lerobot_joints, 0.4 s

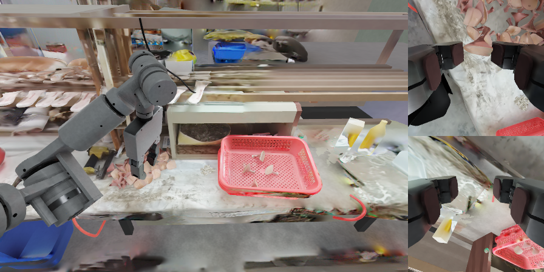R joints 155 -28 81 94 67 -127 -25, 420 -773 219, 37 -2 -93, -50 84 -21, 74. L joints -152 -102 141 -77 -31 126 -129, 595 229 130, 16 19 -97, 93 -36 8, 47. Torso joints 169. Base. Camera 56 3 701, 80 0 -60, 0 -100 1
{"right_j1.pos": 155.5, "right_j2.pos": -27.9, "right_j3.pos": 80.8, "right_j4.pos": 94.3, "right_j5.pos": 66.9, "right_j6.pos": -127.1, "right_j7.pos": -25.4, "right_grip.pos": 73, "left_j1.pos": -151.8, "left_j2.pos": -102.2, "left_j3.pos": 141.3, "left_j4.pos": -77.3, "left_j5.pos": -30.5, "left_j6.pos": 126.2, "left_j7.pos": -129.0, "left_grip.pos": 46, "t1.pos": 169.2, "forward.pos": 0.0, "left.pos": 0.0, "turn_left.pos": 0.0}

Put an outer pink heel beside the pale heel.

{"right_j1.pos": 155.5, "right_j2.pos": -27.9, "right_j3.pos": 80.8, "right_j4.pos": 94.3, "right_j5.pos": 66.9, "right_j6.pos": -127.1, "right_j7.pos": -25.4, "right_grip.pos": 73, "left_j1.pos": -151.1, "left_j2.pos": -97.0, "left_j3.pos": 138.5, "left_j4.pos": -76.9, "left_j5.pos": -31.1, "left_j6.pos": 125.7, "left_j7.pos": -127.7, "left_grip.pos": 45, "t1.pos": 169.2, "forward.pos": 0.0, "left.pos": 0.0, "turn_left.pos": -0.2}
